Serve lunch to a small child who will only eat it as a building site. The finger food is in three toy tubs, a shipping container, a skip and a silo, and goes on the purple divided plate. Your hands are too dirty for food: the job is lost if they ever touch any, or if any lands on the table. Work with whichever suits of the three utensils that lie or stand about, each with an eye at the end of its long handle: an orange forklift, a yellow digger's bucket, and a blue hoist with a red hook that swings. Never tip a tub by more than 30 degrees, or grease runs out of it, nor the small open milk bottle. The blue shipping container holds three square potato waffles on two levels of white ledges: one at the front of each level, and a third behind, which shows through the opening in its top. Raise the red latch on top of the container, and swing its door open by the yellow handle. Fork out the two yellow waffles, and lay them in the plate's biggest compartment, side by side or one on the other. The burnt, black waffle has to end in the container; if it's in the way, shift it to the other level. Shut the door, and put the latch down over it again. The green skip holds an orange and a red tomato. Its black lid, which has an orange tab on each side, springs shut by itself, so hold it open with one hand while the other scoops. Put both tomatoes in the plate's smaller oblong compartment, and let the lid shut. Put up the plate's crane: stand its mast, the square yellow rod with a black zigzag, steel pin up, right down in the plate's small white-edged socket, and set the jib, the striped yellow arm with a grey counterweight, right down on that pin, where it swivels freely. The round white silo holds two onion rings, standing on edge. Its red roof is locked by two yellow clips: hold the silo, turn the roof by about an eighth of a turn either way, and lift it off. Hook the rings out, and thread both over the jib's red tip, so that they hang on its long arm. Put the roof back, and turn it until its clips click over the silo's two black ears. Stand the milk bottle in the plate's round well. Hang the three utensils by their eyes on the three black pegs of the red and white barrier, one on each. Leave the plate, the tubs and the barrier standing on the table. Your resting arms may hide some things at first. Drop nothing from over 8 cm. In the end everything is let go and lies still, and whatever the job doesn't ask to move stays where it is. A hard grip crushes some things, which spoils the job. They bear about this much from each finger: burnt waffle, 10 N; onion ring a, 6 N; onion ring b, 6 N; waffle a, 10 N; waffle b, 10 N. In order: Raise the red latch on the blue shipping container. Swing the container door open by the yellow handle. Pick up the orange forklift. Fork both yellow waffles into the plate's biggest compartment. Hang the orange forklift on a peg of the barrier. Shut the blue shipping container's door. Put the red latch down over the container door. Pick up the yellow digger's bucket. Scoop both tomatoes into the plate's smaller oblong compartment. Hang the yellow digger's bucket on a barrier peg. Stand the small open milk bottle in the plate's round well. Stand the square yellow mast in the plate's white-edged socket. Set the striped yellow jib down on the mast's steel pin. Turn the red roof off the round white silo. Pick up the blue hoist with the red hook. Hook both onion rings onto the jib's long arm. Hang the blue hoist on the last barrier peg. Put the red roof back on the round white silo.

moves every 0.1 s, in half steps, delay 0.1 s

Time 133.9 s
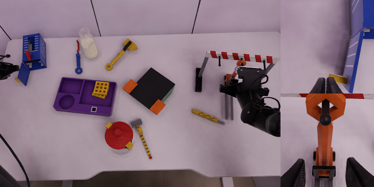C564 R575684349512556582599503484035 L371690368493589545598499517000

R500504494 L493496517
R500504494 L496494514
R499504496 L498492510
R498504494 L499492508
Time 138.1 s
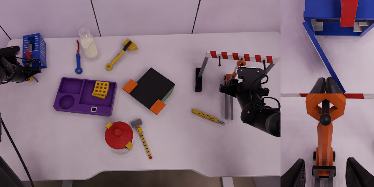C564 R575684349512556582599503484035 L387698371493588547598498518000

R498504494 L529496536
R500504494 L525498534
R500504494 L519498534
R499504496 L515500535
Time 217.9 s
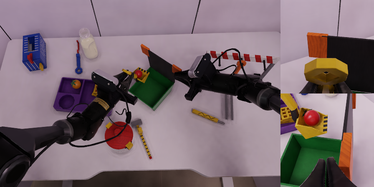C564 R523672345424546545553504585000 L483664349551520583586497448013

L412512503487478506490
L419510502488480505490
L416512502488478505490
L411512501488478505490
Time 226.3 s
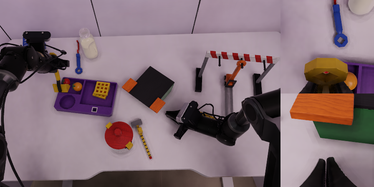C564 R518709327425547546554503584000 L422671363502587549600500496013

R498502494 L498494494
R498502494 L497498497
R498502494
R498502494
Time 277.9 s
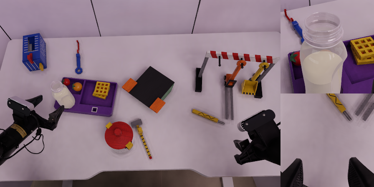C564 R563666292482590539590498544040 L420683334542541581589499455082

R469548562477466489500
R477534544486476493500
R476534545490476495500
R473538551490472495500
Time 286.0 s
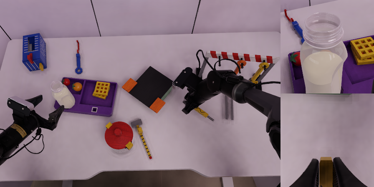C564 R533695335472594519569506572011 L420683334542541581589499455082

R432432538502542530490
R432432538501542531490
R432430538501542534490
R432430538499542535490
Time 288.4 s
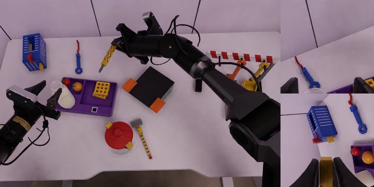C564 R472646365427549548537587468011 L431657338537523590590514459046

R460450521488514532490 L544442520506492476495
R460450521488512532490 L544440523504492475500
R463452519489510530490 L545438524501492470500
R465454518488510529490 L547438523499492466500
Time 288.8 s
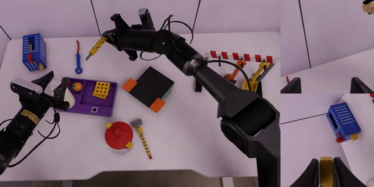C564 R467642368424542549523589460011 L438648341537516591592505462043

R471458515493508525490 L540450521496494469500
R482468510496506517490 L536456517495494470500
R492476507499502508490 L532462515493496471500
R498480504 L529466515493496474500
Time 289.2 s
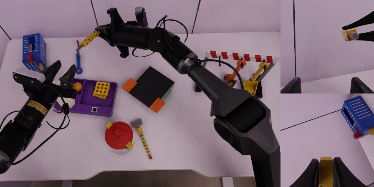C564 R464639370422537550513588455011 L445639344537510592593489464043

R498480501 L523472511494496478500
R498484501 L515484508495498486500
R498484501 L511488506495498488500
R500484500 L512490505496498490500
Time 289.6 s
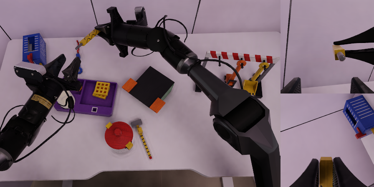C564 R463638371422537550512588455011 L448635346537508593591480465043

R500484500 L514490507496498490500
R500484500 L512490505496498490500
R500484500 L511490506495500491500
R500484500 L514490507495500491500
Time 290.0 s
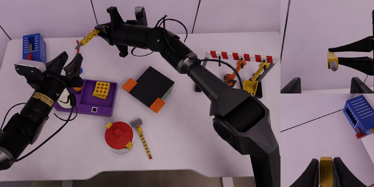C564 R463638371422537550512588455011 L450633347537506593590473466043

R500484500 L512492505495500491500
R500484500 L508498503496500495500
R500484500 L505504503
R500484500 L503506503
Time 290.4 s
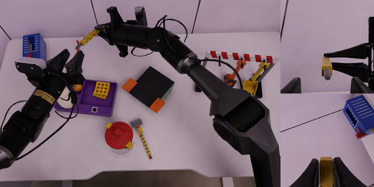C564 R463638371422536550512588455011 L451631347537505593589471466043

R500488500 L503506503
R500492500 L503506503
L503506503
L503506503
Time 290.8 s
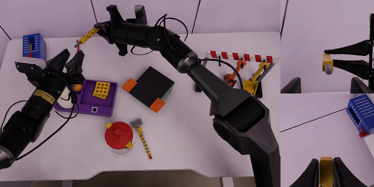C564 R463636371421535551511589455011 L451631347537505593589471466043

L503506503
L501506502
L501506502
L501506502
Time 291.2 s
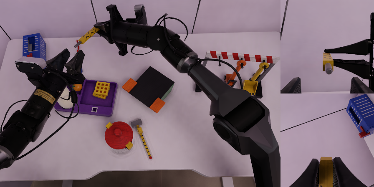C564 R463636371421536550512589456012 L451631347537506593589470466043

L501504502
L501504502
L501504502
L501504502
L501506502
L501506502
L500504500
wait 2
R502502499 L510504521
R502502496 L518504535500500503500
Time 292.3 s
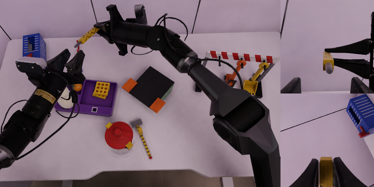C564 R463636371421536550512589456012 L451632348537507593589470466043

R503504495501498502490 L520502541
R502504496 L516502536
L514500531
R502494499 L511500525500498503500
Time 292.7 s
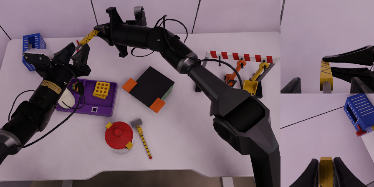C564 R463638370421536549513589456012 L454633355537508593590470467043

R503494500 L510498521
R503494500 L507500517
R503494500 L506502516
R504494499 L506504516
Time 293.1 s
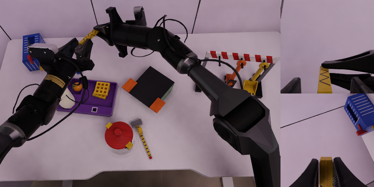C564 R463638370420536549513589456012 L456632358536508593590471467043

R504494499 L508504515
R502494499 L506502510
R502494499 L502500506
R503494500 L501500502501500502460
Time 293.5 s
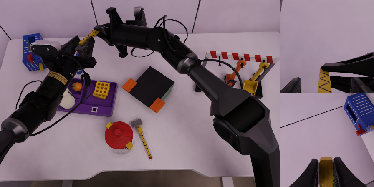C564 R463638369420536549513589456012 L457633360536508593590471468043

R503494500 L501500502501500502460
R503494500 L501500502501500502473
R503494500 L503500500501502502489
R503494500 L503500500501502502489
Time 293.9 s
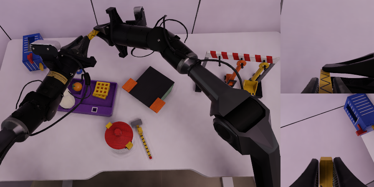C564 R463638369421536549513589456012 L456633360536508593590471468011

R503494500 L501500502500500500490
R503494500
R503494500
R500494500
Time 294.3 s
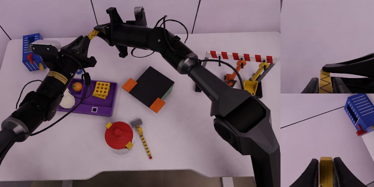C564 R463638370421535550512589456012 L457633360536508593590471468011

R500494500
R500494500
R502494499
R502494499
R500496500
R502496499
R502494499
R500494500
R500494500
R502494499
R502494499
R500494500
R499494498
R500494497
R500494497
R500494500
R500494500
R502494499
R502494499
R500494500
R499494498
R500494497
R500494497498500501523
R502494499500502500523
R522486486500502500517
R544478472
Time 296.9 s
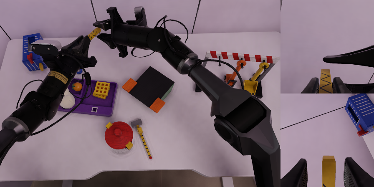C564 R464637369421536550512589456033 L457633360536508593590471468011

R561478460503498497500
R571476459503498495500
R574490457507496486500 L498510494495500504490
R570504449507492478500 L497522487488500508490
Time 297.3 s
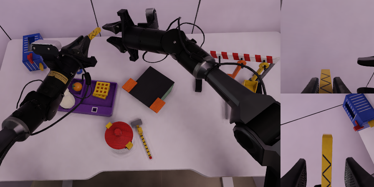C564 R474632362422537550515589458033 L457633360536509593590471468011

R563516445506488473500 L495528486482498510490
R561522442508484472500 L496534480478498511490
R565524441508484469500 L496536477476500513490
R566524439509484468500 L493538477475498514490
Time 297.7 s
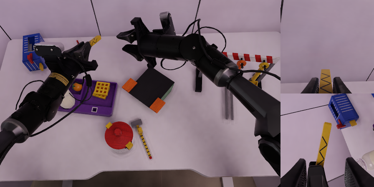C564 R484633352423545546529588462033 L456640358534522591592473472011

R568522438511484470500 L493538477475498514490
R568522438511484470500 L493534477475500514490
R569524439511484470500 L493530477476500513490
R548520458507488478500 L495514486485500508490
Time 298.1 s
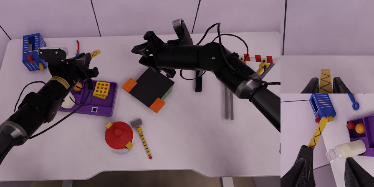C564 R495635341427553543545585471033 L455648354531540586594476477011

R548520458507488478500 L495514486485500510490
R556522451507488475500 L495518486482500510490
R566524442510486472500 L494524481478500511490
R549518459507488478500 L495514486484500509490
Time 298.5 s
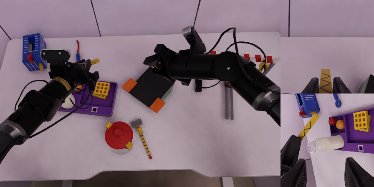C564 R503637333431559542556580478033 L454653352528551581596480480011

R549520459507488478500 L497516487484500509490
R555522454507488478500 L497520484481500509490
R566524442509486474500 L495528483477502510490
R548520458506490479500 L497524487483502507490
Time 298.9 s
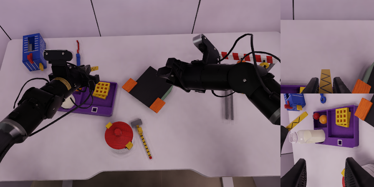C564 R512638326435564541565575486033 L454656349525561575597483482011

R548520458507490478500 L498526489481502509490
R557520453509490476500 L497528487478500511490
R568522444512488474500 L497532484474500512490
R549520459507490481500 L495524488481500509490
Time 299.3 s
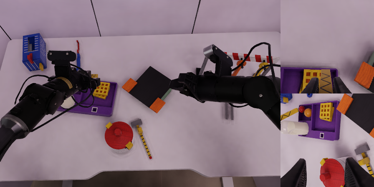C564 R520640318440568542573568494033 L453661347522571567597485483011

R549520459507490481500 L494524487481500509490
R557522453509490476500 L495526486479500510490
R568522444512490474500 L494532484475502511490
R549520459508492479500 L495524488482502510490
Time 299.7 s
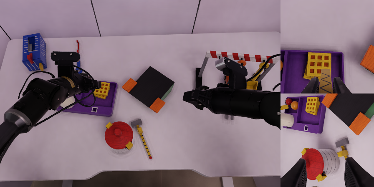C564 R528641310444571544579561503033 L453666344518579558598488485011

R551520458508492479500 L495524488482502510490
R557520453510494478500 L497526487479502510490
R568522444514492474500 L497530484474502512490
R549520459508494479500 L497522487481502509490
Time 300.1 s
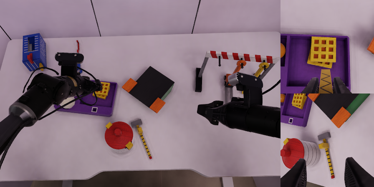C564 R537643302450572547585552510033 L452670342514587548599492486011

R549520459511496479500 L495522486479502510490
R558520454514498477500 L495524486477502510490
R567520446517498474500 L495528483472502511490
R572522442522500473500 L495532483474502510490
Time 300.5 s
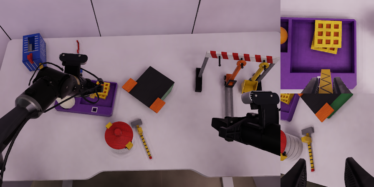C564 R545644294456572554589542516033 L451674341509592537599496486011

R571522441524502473500 L497534484477502507490
R561520452520504477500 L498528486481502506490
R561520454521508476500 L499534490488500505490
R561518454523510477500 L499538496494500502490
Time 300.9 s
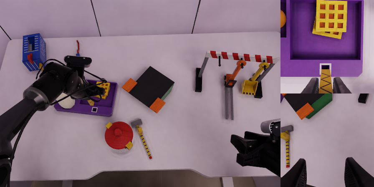C564 R555646285465566566593529520033 L451680339506596527599498486011

R549516462520508480500 L500534497
R545516469517510483500 L499524498
R539514474517512486500 L499512498
R536514477515512487500 L499506498
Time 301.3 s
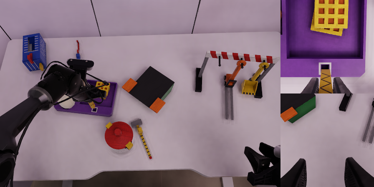C564 R562647279474558577596518519033 L451683338506596526599498485011

R531514481512510487500 L497506497
R522514489505506490500 L497506497
R519512491503506492500 L497506497
R519512491503508492500 L497506497
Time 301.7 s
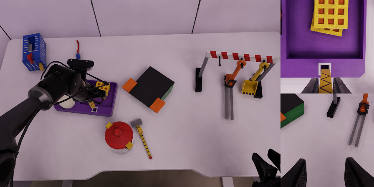C564 R565648277479553582598513517033 L451683338506596526599498485011

R519512489506508492500 L497506497
R519512489506508492500 L499504498
R519512489506508492500
R517512493503508492500
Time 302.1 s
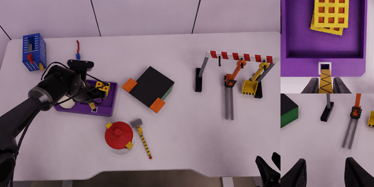C564 R568649274484548586599509514033 L451684338506597526599498486011

R513512497500506494500
R510510499496504495500
R507508499
R507508499
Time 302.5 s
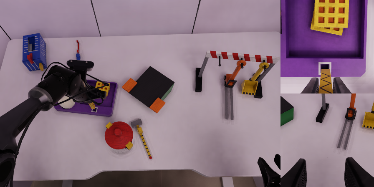C564 R568649274485548586599508513033 L451684338506597526599498486011

R506506500
R506506500
R506506500
R506506500
R506506500
R506506500
R506506500
R504506502
R503504500
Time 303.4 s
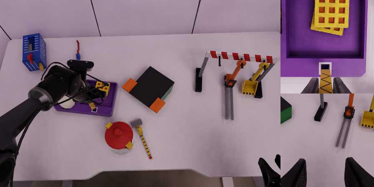C564 R569650274486549586599507512033 L451684338506597526599498486011

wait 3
L500506500
L501512502
L500514503
L500514503
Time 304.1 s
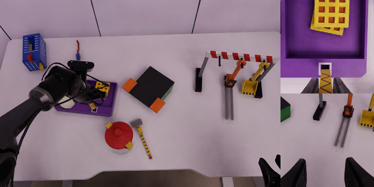C564 R569650274487549586599507511033 L451685338506597525599498485011

L501516502
L500514500
L498514501
L498514501
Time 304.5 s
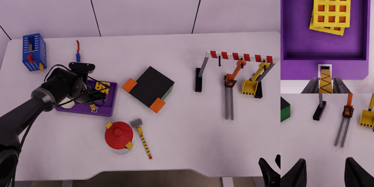C564 R569650274487549586599507511033 L451688338506597525599498485011

L498514501
L498514501
L498514501
L498516501
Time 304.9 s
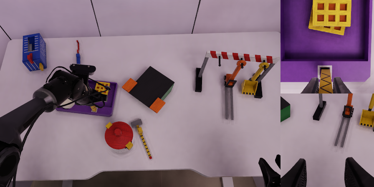C564 R569650274487549586599507511033 L451690338505597526599498485011

L498514501
L500516500
L500516500
L500516500
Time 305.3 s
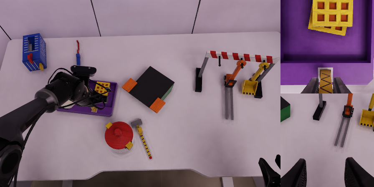C564 R569650274487549586599507511033 L451693338505597526599498485011

L500510500
L498504501
hold
hold
